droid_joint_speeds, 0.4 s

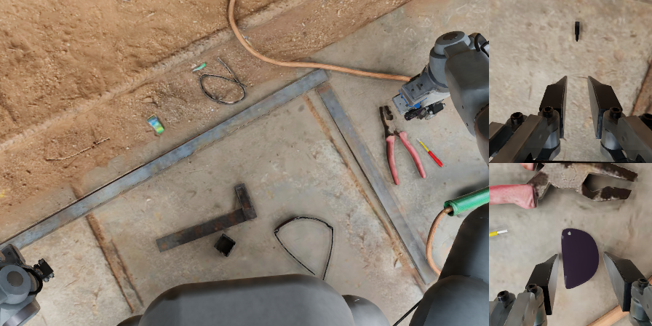R joints -2 57 -91 32 7 21 -40, 492 -431 11, -1 0 -100, 91 41 0, 42. L joints 53 -5 44 -114 -126 -6 -38, 179 402 110, 12 8 -99, 58 -81 1, 18. Camera 91 -1 1436, 21 -2 -98, -9 -100 0

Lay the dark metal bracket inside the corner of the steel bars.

[0.43, -0.46, 0.02, 1.06, 0.09, -0.71, -0.23, 0.58, 0.00, 0.00, 0.00, 0.00, 0.00, 0.00, 0.00, 0.82]
